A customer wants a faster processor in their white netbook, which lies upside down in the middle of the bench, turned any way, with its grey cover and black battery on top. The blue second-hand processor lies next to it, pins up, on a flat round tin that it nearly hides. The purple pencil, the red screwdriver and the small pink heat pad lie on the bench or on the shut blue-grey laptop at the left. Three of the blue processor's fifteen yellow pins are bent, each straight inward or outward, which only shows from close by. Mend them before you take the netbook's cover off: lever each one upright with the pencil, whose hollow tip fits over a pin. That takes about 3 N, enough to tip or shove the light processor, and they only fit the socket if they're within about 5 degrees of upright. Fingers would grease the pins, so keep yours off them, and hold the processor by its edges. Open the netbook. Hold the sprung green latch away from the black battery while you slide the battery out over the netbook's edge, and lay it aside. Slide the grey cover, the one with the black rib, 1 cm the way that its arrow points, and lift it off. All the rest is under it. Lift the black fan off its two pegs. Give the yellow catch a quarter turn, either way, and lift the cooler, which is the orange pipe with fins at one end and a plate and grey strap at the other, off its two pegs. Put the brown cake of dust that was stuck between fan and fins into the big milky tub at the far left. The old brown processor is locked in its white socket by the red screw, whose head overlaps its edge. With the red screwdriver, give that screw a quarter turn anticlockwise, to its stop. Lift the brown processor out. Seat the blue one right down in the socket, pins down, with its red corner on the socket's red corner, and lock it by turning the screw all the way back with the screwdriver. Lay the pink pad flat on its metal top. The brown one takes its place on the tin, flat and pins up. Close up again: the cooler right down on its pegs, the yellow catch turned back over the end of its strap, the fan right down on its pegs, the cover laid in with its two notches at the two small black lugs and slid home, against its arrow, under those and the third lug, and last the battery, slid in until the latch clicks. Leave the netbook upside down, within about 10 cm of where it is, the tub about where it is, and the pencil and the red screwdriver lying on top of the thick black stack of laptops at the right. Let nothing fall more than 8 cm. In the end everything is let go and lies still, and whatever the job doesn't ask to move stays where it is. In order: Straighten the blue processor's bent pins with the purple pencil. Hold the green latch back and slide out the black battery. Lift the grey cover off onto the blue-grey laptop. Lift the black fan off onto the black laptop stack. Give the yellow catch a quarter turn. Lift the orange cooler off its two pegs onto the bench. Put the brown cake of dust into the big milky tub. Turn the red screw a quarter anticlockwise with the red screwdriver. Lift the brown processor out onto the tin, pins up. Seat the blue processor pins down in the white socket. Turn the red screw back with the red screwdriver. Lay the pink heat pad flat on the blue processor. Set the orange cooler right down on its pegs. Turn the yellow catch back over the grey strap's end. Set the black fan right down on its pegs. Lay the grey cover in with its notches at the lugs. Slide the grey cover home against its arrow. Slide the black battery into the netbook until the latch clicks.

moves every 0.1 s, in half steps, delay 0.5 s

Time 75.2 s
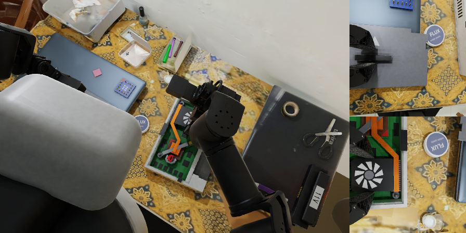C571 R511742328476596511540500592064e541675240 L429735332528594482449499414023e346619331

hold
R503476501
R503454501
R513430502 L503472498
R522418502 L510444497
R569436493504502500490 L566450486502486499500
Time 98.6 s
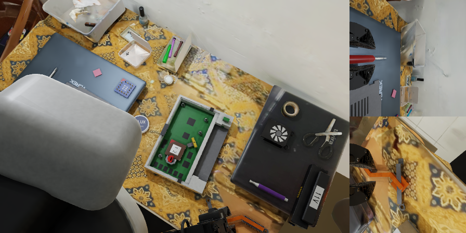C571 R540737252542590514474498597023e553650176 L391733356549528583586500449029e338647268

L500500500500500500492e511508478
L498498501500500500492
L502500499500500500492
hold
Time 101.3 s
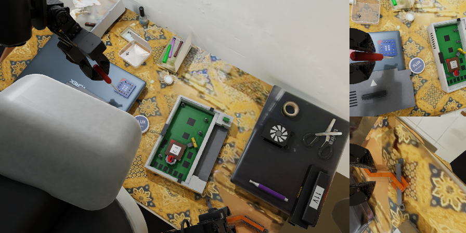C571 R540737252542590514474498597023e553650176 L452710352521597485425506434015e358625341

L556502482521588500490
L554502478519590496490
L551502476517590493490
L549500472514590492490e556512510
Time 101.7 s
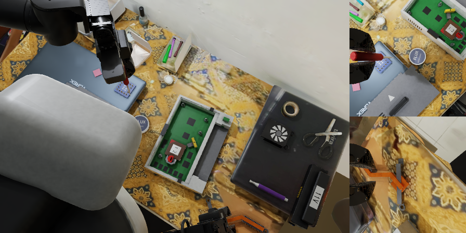C571 R540737252542590514474498597023e553650176 L467709349503600497400503503015e379632353

L543500471511590491490e556514505
L546500463506590490490
L539500459504590491490
L539496459504590491490
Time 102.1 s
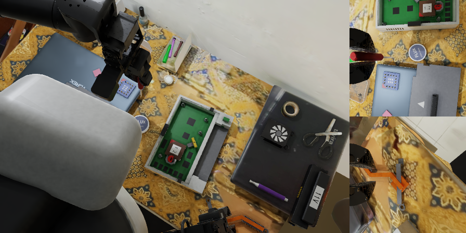C571 R540737252542590514474498597023e553650176 L477709345508600506419503558015e390633356

L534496455502590492490
L533496449500590491490e564542487
R492476509502504503500 L529498442498590492490
R484452516502508508500 L526496432496596493490
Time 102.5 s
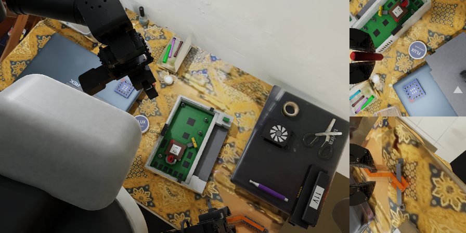C571 R540737252542590514474498597023e553650176 L486710336519598502482501598015e403635357

R471454535509524527500 L521496424497612495490
R465470543514538545500 L515496413500634496490e523374517
R466482549517544550500 L499500404503654501490e535374510
R468490546517546550500 L475508399506666506490e551390501
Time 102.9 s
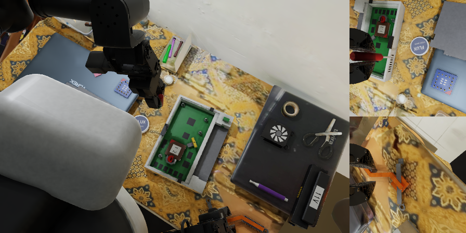C571 R539736252542590513475498597023e553650176 L491710329522597492532501595015e412636357

R471492542517548550500 L456518401510666510490e567416492
R469494538514546549500 L448526419514650513490e580446482
R472494539512546550500e492486477 L466526439512618509490e583472476
R473494541513548552500e475498464 L490518450506588503490
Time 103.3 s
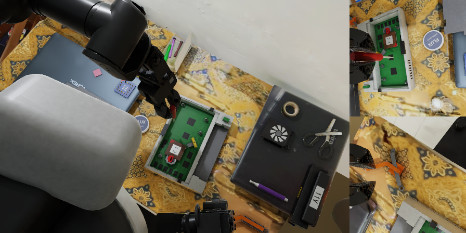C571 R531730258517598512502487599023e555648178 L501709319525594478570497571015e417627358

R477498536514548549500 L503528469501550502490
R477500529512544546500 L505542484501524502490
R486504520508534535500 L498540492499510503490e525502488
R492504514505524525500 L496526493e518492492
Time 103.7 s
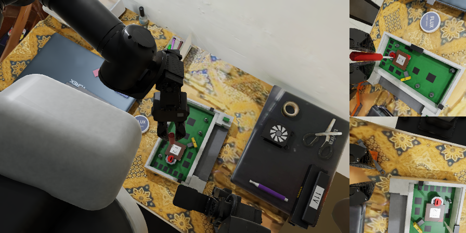C571 R523729267484596522541486590023e555646176 L496711301496596472598499481015e427617356

R494502506502512512500 L500510504
L501504502
hold
hold
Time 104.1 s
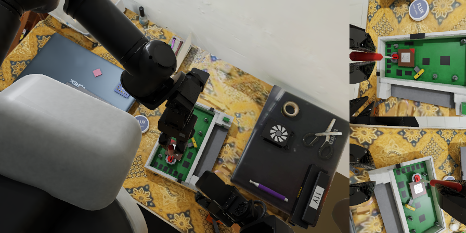C571 R517729274462584540570498571023e547649169 L496718296489596474590499457015e437617353

hold
L499506498502500499490
L499510498
L499512498
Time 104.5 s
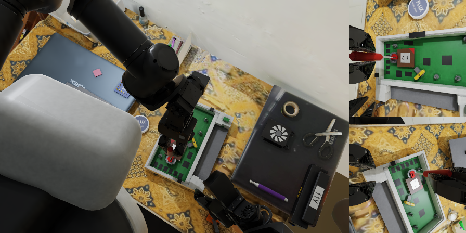C571 R517729275461582541573500569023e544651167 L496718296488596475590500457015e439617352

L499512498502500499490
L499514498e509490495
L496514498e510488494
L498510501502492499490
L500506500500484500490
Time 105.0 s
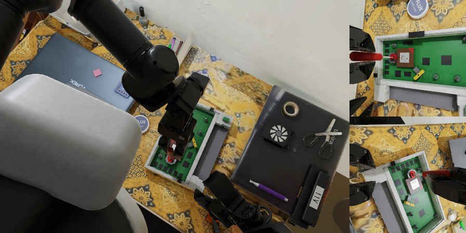C571 R517729275461582542573500569023e544651167 L496720296489596476590500457015e439617352

L499502498500474500490
L499502498500466500490
L499500498500464500490
L499500498499464498490
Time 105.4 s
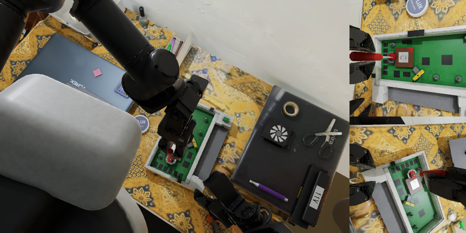C571 R517729275461582542573500569023e544651167 L496722296490597476591499459015e440616351

L499502498499466498490
L499502498500466500490
L499500498500466500490
L499500498497468499490
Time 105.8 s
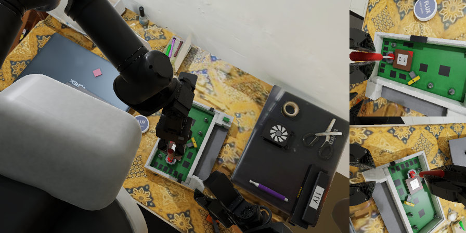C571 R517729275461582542573500569023e544651167 L496722296496597475599500484016e437616353

L499502498497470499490
L499502498500468500490
L501500497500470500490
L501500497500472500490
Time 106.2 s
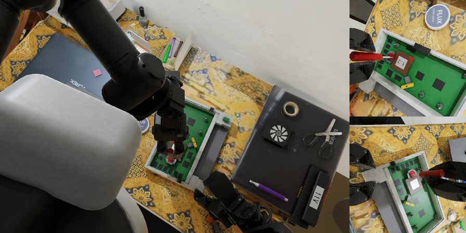C571 R517729275461582542573500569023e544651167 L496722296503597474600499509016e434619354

L501502497500470500490
L501502497499470498490
L499500498497472499490
L501500497498472501490
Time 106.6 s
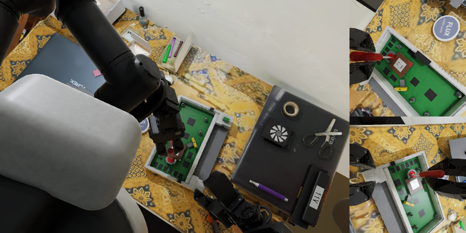C571 R517729275461582542573500569023e544651167 L496722296508597476595499531016e432624355

L501502497500472500490
L501502497499472498490
L501500497497472499490e496530493
L502500499498470501490e499520494
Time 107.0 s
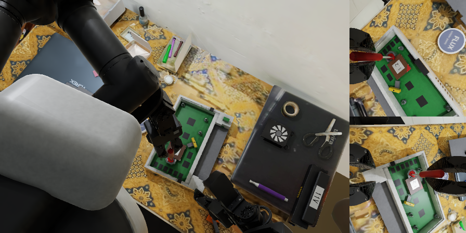C571 R517729275461582542573500569023e544651167 L496722296514597478586499550016e431631354

L502502499498470501490
L502502499498472501490
L502502499498470501490e497508499
L501502497498470501490e498488504
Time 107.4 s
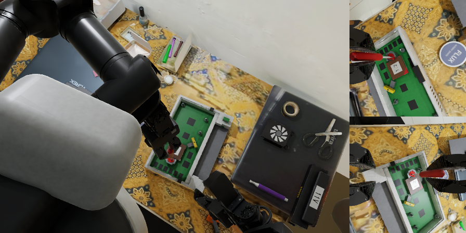C571 R517729275461582542573500569023e544651167 L496722296518596481574499567016e430639353

L499502503500472500490
L498502504500472500490
L497502502498472501490
L498504501498472501490
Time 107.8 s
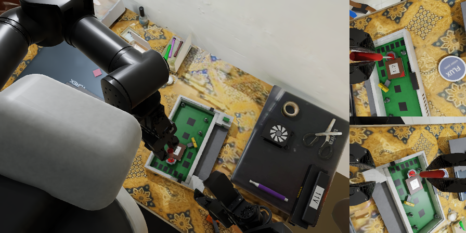C571 R517729275461582542573500569023e544651167 L497722296522596484560499580016e429642352

L498504501501474502490
L498504501501476502490
L498504501500494500490
L497502502500512500490
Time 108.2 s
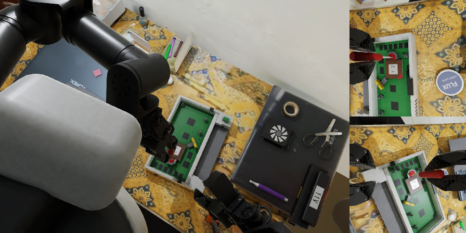C571 R517729275461582542573500569023e544651167 L497722296525596489543500590016e428642352

L498500501500514500490
L498500501500512500490
L500496500500508500490
L500494500
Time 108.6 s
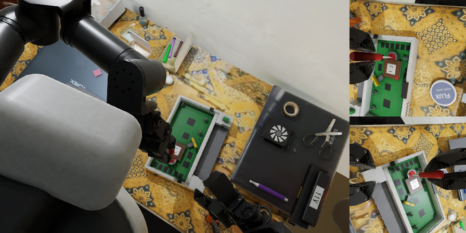C571 R517729275461582542573500569023e544651167 L497722296525596492530500595016e427643352

L502492499
L502492499
L502484499
L503478501
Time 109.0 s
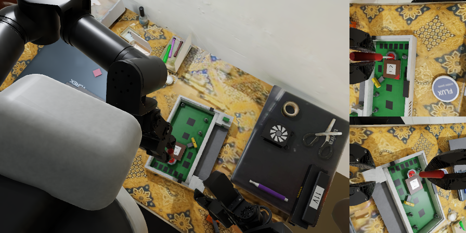C571 R517729275461582542573500569023e544651167 L496722296524596490538500592016e427642352

L503484501
L503494501
hold
hold
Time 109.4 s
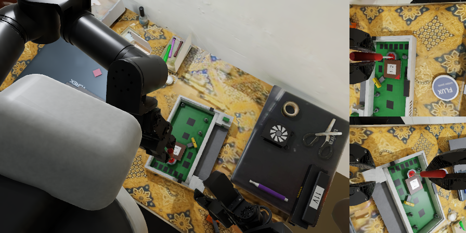C571 R517729275461582542573500569023e544651167 L496721296524597490538500592016e428641353

L502472499
L502446499
L530428499488486502490
L553424496476472507490
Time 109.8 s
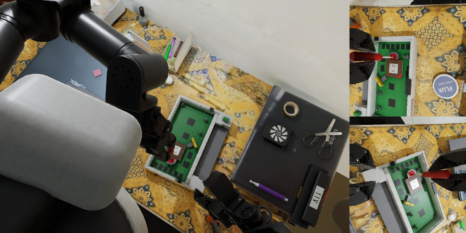C571 R517729275461582542573500569023e544651167 L496718296524597490538500592016e428638353

L564452500466458512490
L560482501458450515490
L554500502454446519490
L549504497452448520490e493544492
L550506499454448519490e490550490
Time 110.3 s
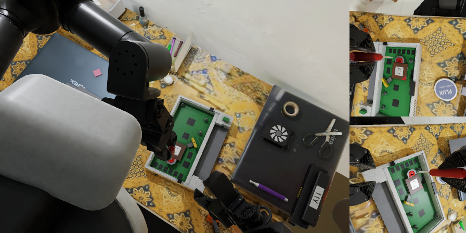C571 R517729275461582542573500569023e544651167 L502705294521596480525514596016e430634354

L550504495453446518490
R524496493 L551502497453446518490
R545492486 L549504497452448520490
R583492472 L549504497452448520490
